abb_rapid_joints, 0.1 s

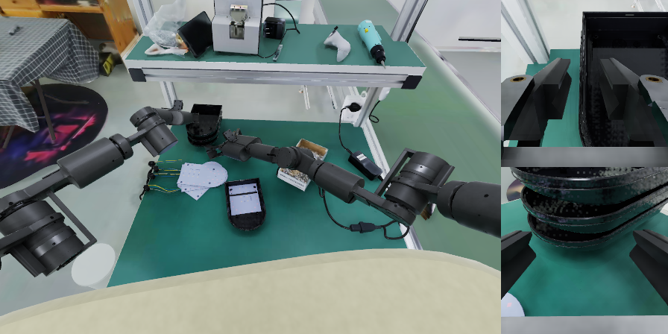R joints -44 95 42 -35 64 12 -37, 757 28 44, 71 56 -43, 62 -78 1, 77. L joints -140 -103 146 -41 2 43 -50, 842 116 95, 75 -17 -64, -22 -98 0, 26. Torso joints 161. Base. Head -8 51. Camera 117 -8 668, 62 -9 -78, -15 -99 0
T_ROB_R: MoveAbsJ [-43.8,94.7,41.9,-35.2,64.3,12.4,-36.5], vmax, fine, tool0;
T_ROB_R: g_MoveTo 77.3;
T_ROB_L: MoveAbsJ [-139.9,-102.9,146.4,-40.6,2.2,43.3,-49.9], vmax, fine, tool0;
T_ROB_L: g_MoveTo 25.9;
Set_torso [160.8];
Set_base [0.0,0.0,0.0];
Set_head [-8.1,50.9];

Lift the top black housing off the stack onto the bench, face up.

T_ROB_R: MoveAbsJ [-43.7,95.0,41.9,-34.7,65.1,12.2,-37.1], vmax, fine, tool0;
T_ROB_R: g_MoveTo 77.6;
T_ROB_L: MoveAbsJ [-139.9,-103.3,146.5,-39.6,2.2,43.1,-49.7], vmax, fine, tool0;
T_ROB_L: g_MoveTo 0.0;
Set_base [-0.1,0.0,0.0];
Set_head [-7.9,50.8];
